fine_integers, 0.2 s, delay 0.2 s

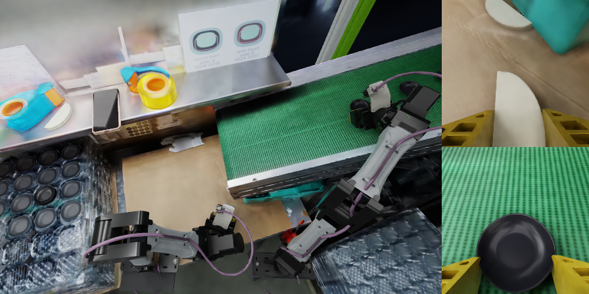R 435 -475 320, 80 6 -59, 24 -94 24, 55. L 151 -26 37, 75 -23 -62, -31 -95 -2, 37. Camera -90 -33 927, 52 3 -85, 3 -100 -2
43550,-47518,32004,26662,5039,13646,5451,15107,-2555,3732,26938,-4467,13043,3727

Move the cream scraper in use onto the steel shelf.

43551,-47520,32020,26657,5041,13648,4773,17464,2652,7019,27355,-3139,13697,3054
